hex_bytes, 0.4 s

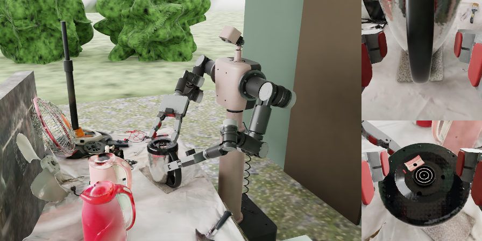R -94 681 1589, -28 64 -71, -92 3 39, 106. L -23 786 1510, -53 53 66, 79 2 61, 106. Camera 930, 0 34 94, 100 0 0

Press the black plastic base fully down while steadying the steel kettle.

7F97FC8078008008000017FA7F58058038057F454D
